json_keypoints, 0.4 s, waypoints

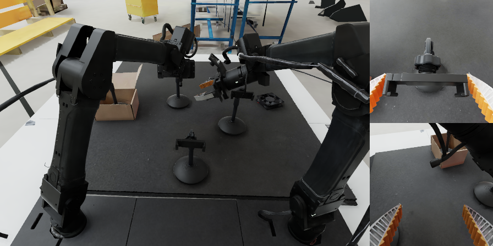R 356 -44 218, 19 84 -51, 97 -23 -2, 71. L 530 46 197, 80 4 -59, 4 -100 -1, 89. Camera -207 -4 561, 76 2 -65, 2 -100 0
{"right": {"points": [332.5, -144.8, 279.0, 311.2, -33.6, 218.5, 399.9, -54.9, 216.9]}, "left": {"points": [433.9, 41.9, 268.1, 532.6, -8.1, 196.4, 528.3, 101.1, 197.6]}}

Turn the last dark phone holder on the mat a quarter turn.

{"right": {"points": [332.6, -144.9, 278.9, 311.5, -33.7, 218.5, 399.6, -54.8, 216.9]}, "left": {"points": [434.0, 42.2, 267.5, 532.5, -2.1, 195.8, 528.7, 95.9, 197.1]}}
